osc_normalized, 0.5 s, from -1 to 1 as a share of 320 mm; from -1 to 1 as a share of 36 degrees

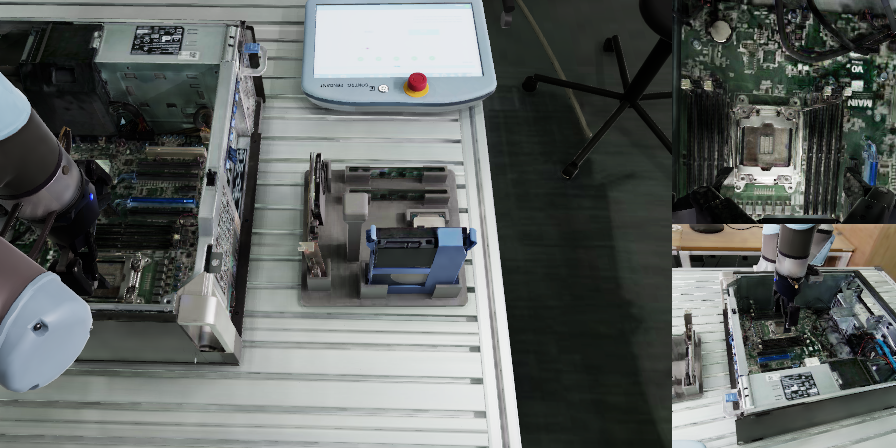R 356 -63 76, 6 1 -100, 100 4 6, 88. Camera 60 -361 734, 46 2 -89, 2 -100 -1

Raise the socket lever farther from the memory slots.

[-0.026, -0.008, -0.062, -0.008, -0.012, 0.023, -0.99]
